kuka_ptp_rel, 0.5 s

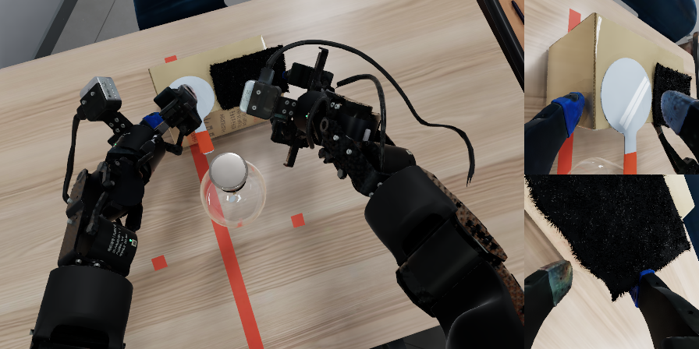R joints 46 11 -42 19 -14 18 0, 469 -145 73, 67 21 -72, 70 -50 51, 41. L joints -47 0 35 22 -69 -6 17, 480 8 118, 70 -47 -54, 2 -74 67, 63. Camera 132 -14 817, 29 -9 -95, -29 -96 0

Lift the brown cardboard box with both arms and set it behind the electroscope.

R: PTP_REL {A1 -2.74, A2 5.82, A3 1.25, A4 7.88, A5 1.31, A6 1.58, A7 -4.05}
R: GRIP(40.5)
L: PTP_REL {A1 2.69, A2 -5.42, A3 -0.44, A4 7.45, A5 -0.45, A6 3.71, A7 1.49}
L: GRIP(61.8)
